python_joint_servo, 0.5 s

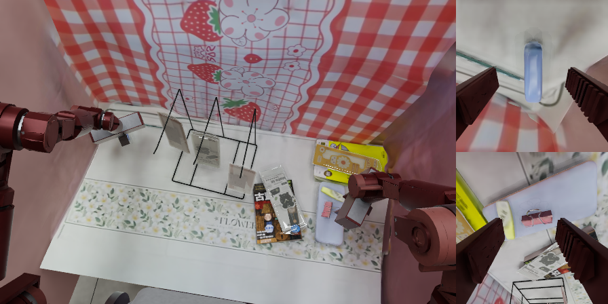R joints 52 98 -79 -108 1 -20 -54, 423 -349 119, 11 7 -99, -91 40 -7, 48. L joints 146 -92 -78 -86 1 -11 -31, 595 403 69, 35 22 -91, -53 85 0, 68. Camera 85 -44 1146, 41 6 -91, 14 -99 0
right.servo_j([0.902, 1.706, -1.376, -1.882, 0.022, -0.355, -0.950])
right.gripper.move(0.048)
left.servo_j([2.554, -1.606, -1.356, -1.507, 0.025, -0.194, -0.549])
left.gripper.move(0.068)

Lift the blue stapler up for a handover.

left.servo_j([2.586, -1.598, -1.355, -1.489, 0.026, -0.182, -0.548])
left.gripper.move(0.053)
